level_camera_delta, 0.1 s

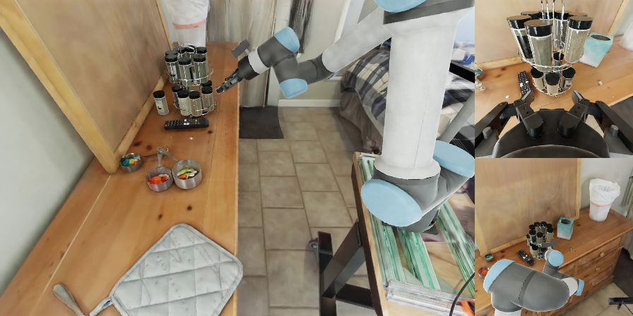R -57 390 820, -73 63 26, 34 0 94, 85. Camera 520, -1 68 73, 100 1 0

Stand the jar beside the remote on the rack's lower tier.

done
